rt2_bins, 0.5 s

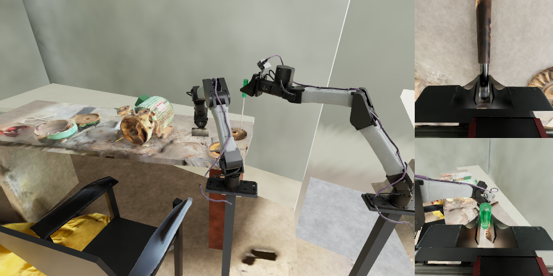R 351 291 307, 50 86 4, 86 -50 0, 22. L 480 525 20, 51 2 -86, 8 -100 2, 21. Camera -756 289 655, 86 14 -49, 16 -99 0

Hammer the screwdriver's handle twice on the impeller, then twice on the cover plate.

0 128 128 128 127 129 127 255 130 130 130 129 126 129 255
